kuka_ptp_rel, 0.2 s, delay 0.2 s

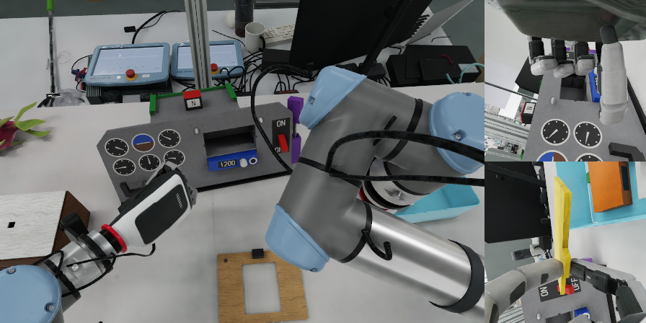R joints 44 -42 101 -282 -117 97, 542 -300 200, 82 -21 -53, -52 10 -85, 5, tips -8 97 230, -5 123 223, -24 81 150, -42 83 144, -64 89 139. L joints -21 -125 -116 40 64 182, 554 93 157, 76 12 -64, 15 -99 0, 28, tips 6 90 231, 2 140 223, 19 91 151, 38 92 152, 53 88 140. Camera 216 -44 794, 53 -4 -85, -6 -100 1

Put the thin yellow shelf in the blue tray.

R: PTP_REL {A1 -0.25, A2 0.05, A3 0.03, A4 0.06, A5 0.54, A6 -0.13}
R: GRIP(0.0)
L: GRIP(36.1)
